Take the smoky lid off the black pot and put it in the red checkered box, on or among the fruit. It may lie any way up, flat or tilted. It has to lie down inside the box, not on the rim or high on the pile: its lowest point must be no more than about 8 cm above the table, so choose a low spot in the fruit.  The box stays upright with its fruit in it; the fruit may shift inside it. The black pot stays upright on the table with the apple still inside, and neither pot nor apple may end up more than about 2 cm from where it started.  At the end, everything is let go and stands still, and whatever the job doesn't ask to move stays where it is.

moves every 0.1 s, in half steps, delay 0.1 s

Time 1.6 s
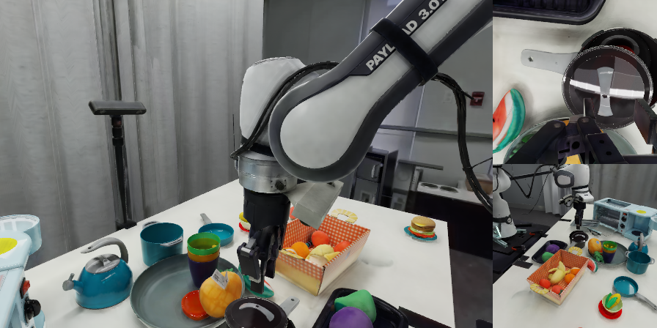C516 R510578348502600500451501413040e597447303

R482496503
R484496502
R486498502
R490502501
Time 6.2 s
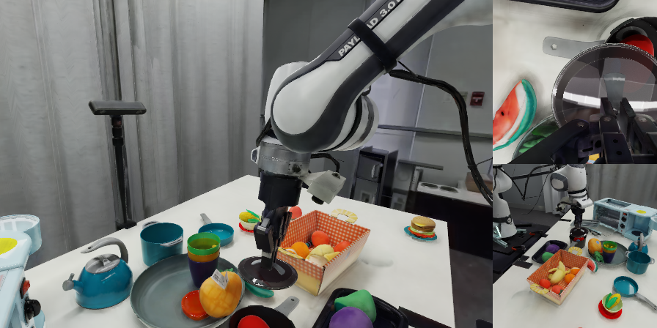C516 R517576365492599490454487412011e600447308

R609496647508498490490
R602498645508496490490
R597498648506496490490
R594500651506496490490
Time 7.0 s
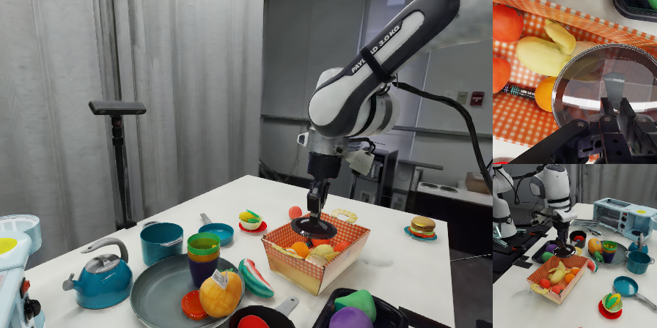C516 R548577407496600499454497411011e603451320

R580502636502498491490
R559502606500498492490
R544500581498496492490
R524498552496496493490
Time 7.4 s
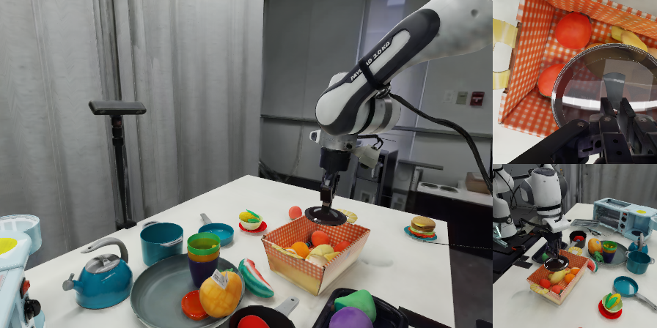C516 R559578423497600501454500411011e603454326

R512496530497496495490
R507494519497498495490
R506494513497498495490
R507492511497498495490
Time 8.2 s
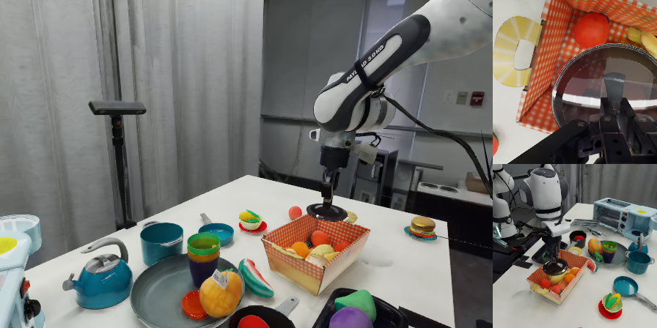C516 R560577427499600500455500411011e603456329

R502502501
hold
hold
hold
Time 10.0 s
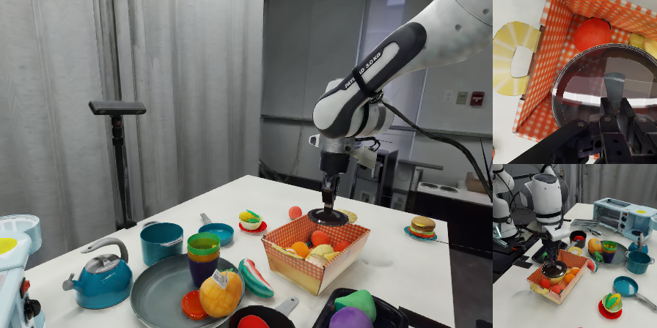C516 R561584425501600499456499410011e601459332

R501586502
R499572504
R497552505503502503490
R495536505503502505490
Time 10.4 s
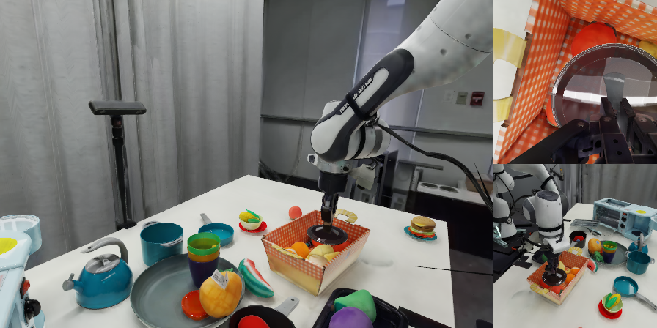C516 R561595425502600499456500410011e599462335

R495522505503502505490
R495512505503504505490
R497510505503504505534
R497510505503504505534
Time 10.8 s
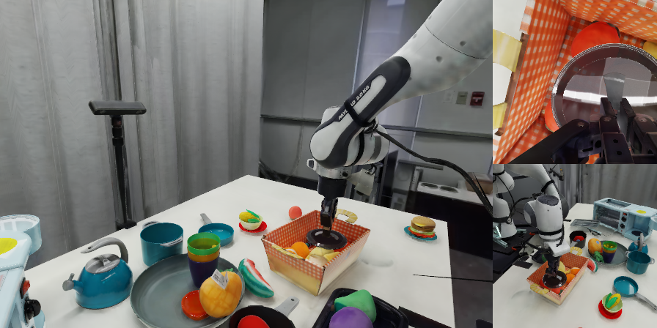C516 R561597425502600499456500410018e599464336

R497508505502504506540
R497508503501502504532
R498492501501502504540
R498474501501502502540
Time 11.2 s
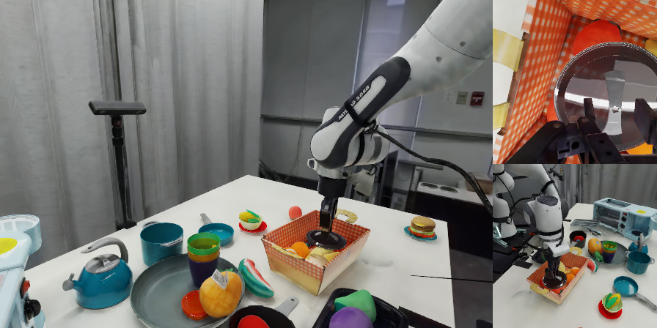C516 R561597426501600500455500411050e599463336

R498432499501500502538
R498390499501500502529
R500360494498500501520
R504346491498500499511
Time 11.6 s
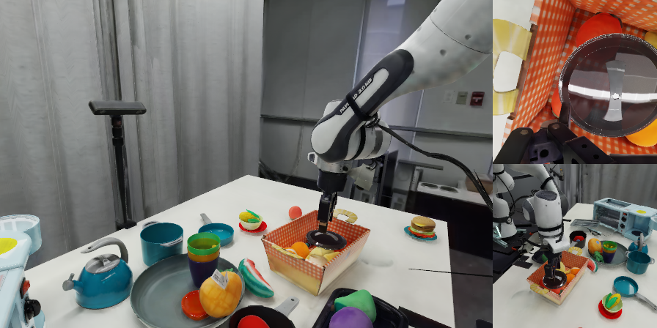C516 R560588427499600501455501411086e601460333

R509370487
R513402488
R516444490497500495500
R518474491496500493500
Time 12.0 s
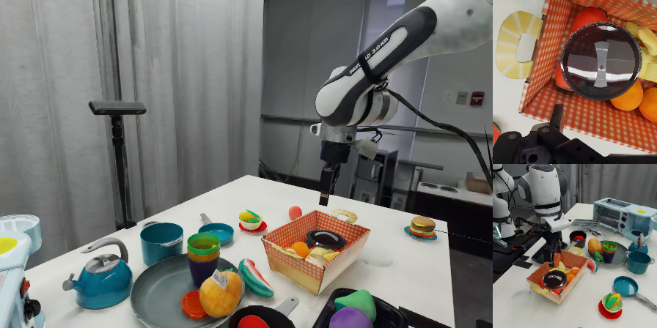C516 R558572426497600501455500411088e604455328

R517490493496500493500
R517494495496500493500
R515494496498500492500
R515494496498500492500
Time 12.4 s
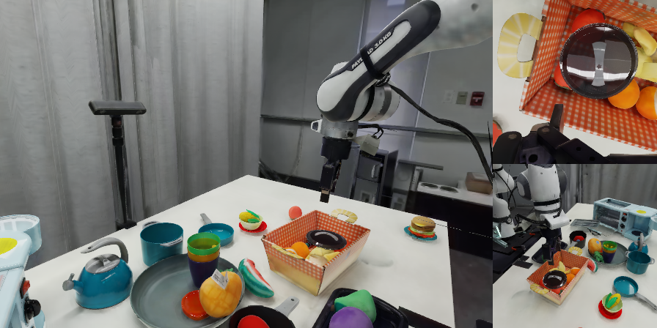C516 R559571426497600501455499411088e605454327

R512492499498500494500
R506492498
R502492499
R498492501
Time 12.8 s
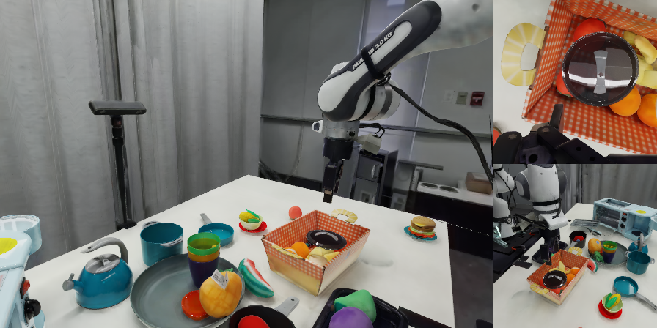C516 R561571426500600500455500411088e605454327

R498496499
hold
hold
hold
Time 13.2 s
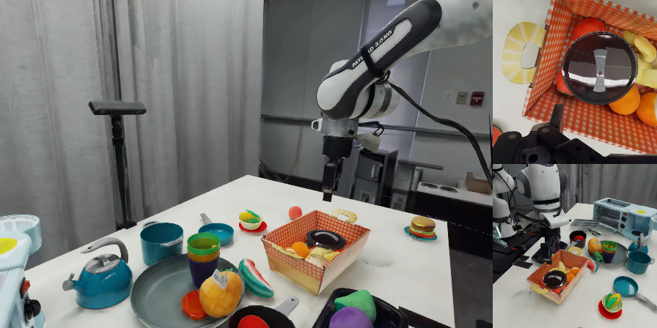C516 R560570426500600500455500411088e605454326

hold
hold
hold
hold
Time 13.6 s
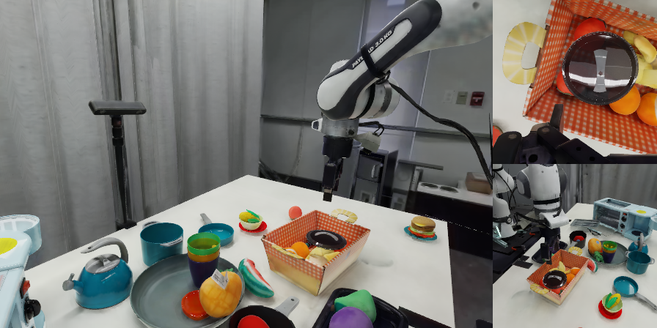C516 R561570426500600500455500411088e605454326

hold
hold
hold
hold
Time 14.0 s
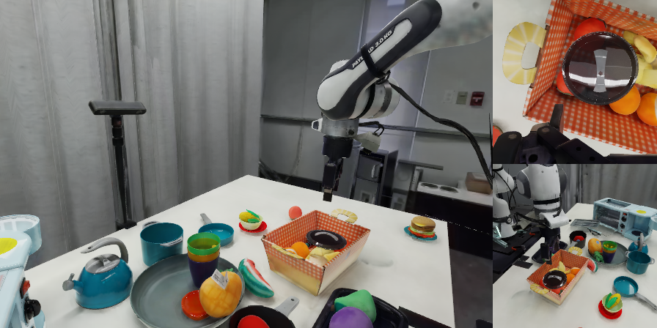C516 R561570426500600500455500411088e605454326

hold
hold
hold
hold
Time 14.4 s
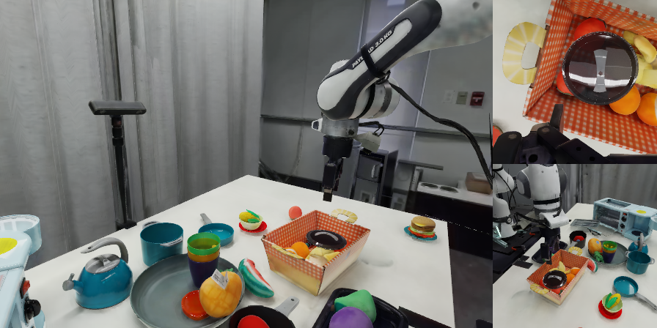C516 R561570426500600500455500411088e605454326

done
